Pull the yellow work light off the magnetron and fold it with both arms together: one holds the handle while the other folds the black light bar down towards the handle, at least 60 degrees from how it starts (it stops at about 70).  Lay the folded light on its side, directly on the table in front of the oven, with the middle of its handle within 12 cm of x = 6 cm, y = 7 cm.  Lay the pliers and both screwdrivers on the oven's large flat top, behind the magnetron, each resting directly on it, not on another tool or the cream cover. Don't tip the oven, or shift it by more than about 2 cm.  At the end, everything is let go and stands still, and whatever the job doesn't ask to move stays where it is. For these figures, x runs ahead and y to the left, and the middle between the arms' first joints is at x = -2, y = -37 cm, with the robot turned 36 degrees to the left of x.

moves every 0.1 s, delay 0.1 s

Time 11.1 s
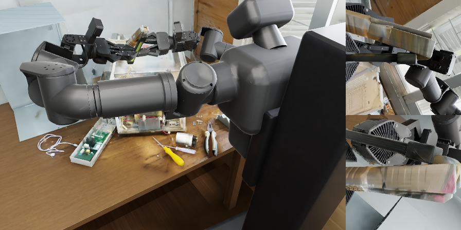C539 R453616501403502478482437575030e599632494 L464617490580531551536542417011e436590378

L497501503503501502490
L498501502
L499502501
hold
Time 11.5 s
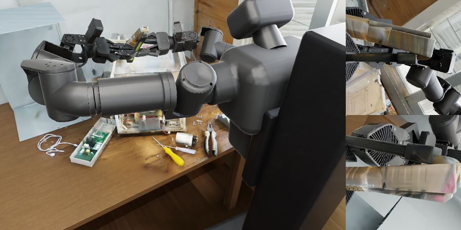C539 R453616501403502478482437575030e599632494 L464617491580531551534546418011e436589380

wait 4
R500499500500500500514
R500499500500500500508
R500499500500500500506
L500498500
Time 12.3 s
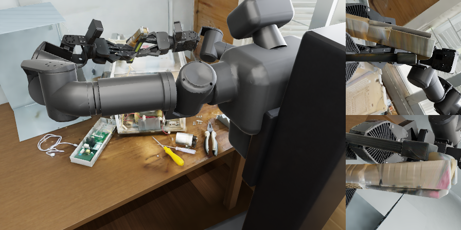C539 R453616501402502478482437576036e599632494 L464618491580531551535545418011e436589380

L500498500
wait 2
R513501502498502500500
R527501504497504500500
R544503507492510500508
R554505510487515500508
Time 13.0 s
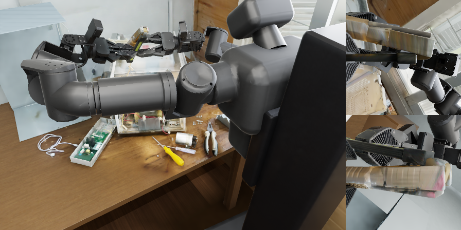C539 R460615502402501483486440579037e607634494 L464618491580531551535546418011e436590380

R557511511486518499512 L501502484499501503490
R554515512485519498509 L501503468499503506490
R552514510485519499510e544520473 L501505455499504509490
R550514512485519499507e538519470 L501510449499505511490
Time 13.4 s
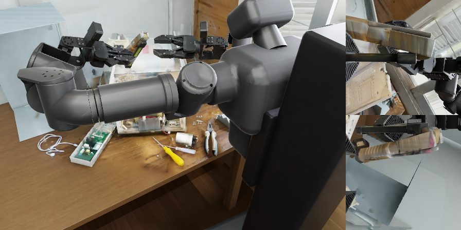C539 R482617506400499507507457590049e628640488 L463620482579538548530545416011e437592373

R549516513484520499509 L502517448498506513490
R549516515485520498507 L502524451498506514490
R548516516485519498505 L502532457498507515490
R548516519485519498500 L502539461497507516490
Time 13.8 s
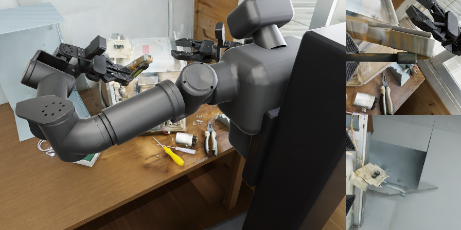C539 R501621510406504534532478592058e640646477 L463630461573555540513546412011e443601358

R547518521485519499500e512516468 L502545467496508517490
R547518523485520499500e507517468 L501548471496508518490
R548521526484520499500 L501552476495508518490
R549520530485520499500 L501555480495508518490
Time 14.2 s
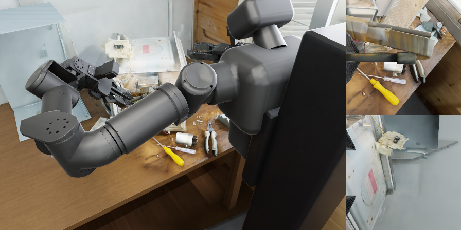C539 R520627518418514556556497583060e645651466 L462650448559575529492542409011e447605352

R548523536485519498500 L500556485495509518490
R545524539486518498500 L499557487495510519490
R542525545489516498500 L498556491494510520490e495501508
R538526546490513499500e496505492 L497556493494510520490e493499512
